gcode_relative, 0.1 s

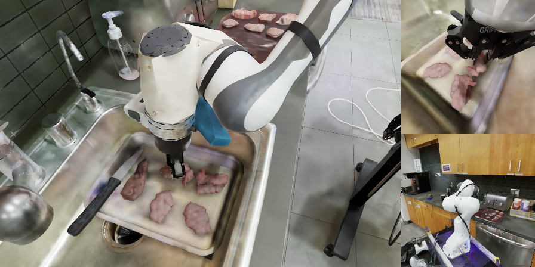R 503 594 -93, 9 6 -99, 74 -67 3, 27. Camera 252 797 422, 39 -49 -78, -83 -56 -7

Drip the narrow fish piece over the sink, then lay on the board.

G91 G1 X-0.1 Y-0.4 Z16.3 A0.0 B0.1 C-0.6 S0.8
